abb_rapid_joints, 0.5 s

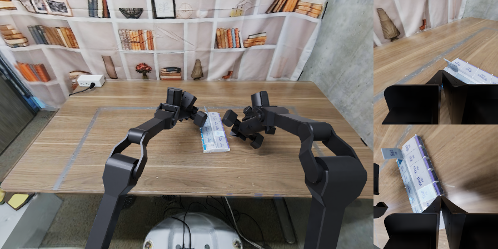R joints 0 122 89 -28 -23 34, 504 -181 51, 44 39 -81, -33 -77 -55, 0. L joints -19 150 122 0 21 13, 637 -37 76, 67 -61 -43, -69 -73 -4, 0. Camera 0 17 632, 70 -1 -72, -2 -100 -1
T_ROB_R: MoveAbsJ [0.0,122.1,88.8,-28.4,-22.9,33.6], vmax, fine, tool0;
T_ROB_R: g_MoveTo 0.0;
T_ROB_L: MoveAbsJ [-19.5,149.8,121.9,0.3,20.8,12.8], vmax, fine, tool0;
T_ROB_L: g_MoveTo 0.0;

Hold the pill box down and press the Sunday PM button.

T_ROB_R: MoveAbsJ [-1.2,114.9,77.3,-26.7,-22.2,-9.3], vmax, fine, tool0;
T_ROB_R: g_MoveTo 0.2;
T_ROB_L: MoveAbsJ [-24.3,139.6,116.0,-23.5,22.3,36.9], vmax, fine, tool0;
